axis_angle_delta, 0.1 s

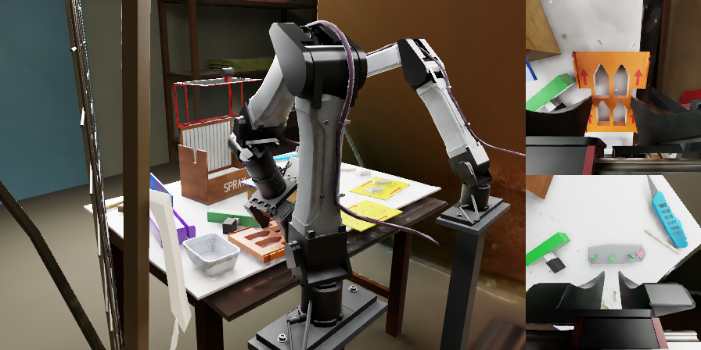R 499 -296 86, 42 35 -84, 63 -77 -1, 28. L 230 161 32, -4 -49 -87, -99 10 -1, 76. Camera -345 777 427, 68 -67 -31, -71 -71 -1

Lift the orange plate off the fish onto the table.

right position: 0.0 -0.2 2.1; rotation: 0.24 -0.87 0.43 2.4; gripper: 2.8
left position: -0.3 0.5 -0.7; rotation: -0.15 0.99 0.09 0.7; gripper: 6.0
